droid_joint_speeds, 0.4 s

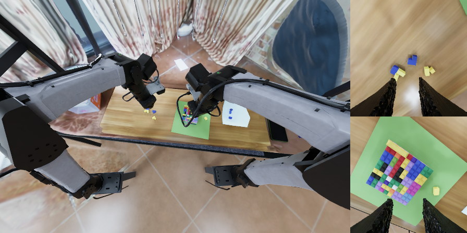R joints 32 96 72 -59 2 12, 280 -145 92, 13 3 -99, 32 -95 1, 39. L joints -33 116 95 -64 3 19, 340 83 77, 5 -10 -99, -80 -61 2, 31. Camera 60 -23 555, 40 -4 -92, -5 -100 2

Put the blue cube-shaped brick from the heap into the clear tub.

[0.00, 0.01, 0.01, 0.00, 0.00, -0.01, 0.58, -0.09, 0.17, 0.19, -0.06, -0.03, 0.16, 0.66]
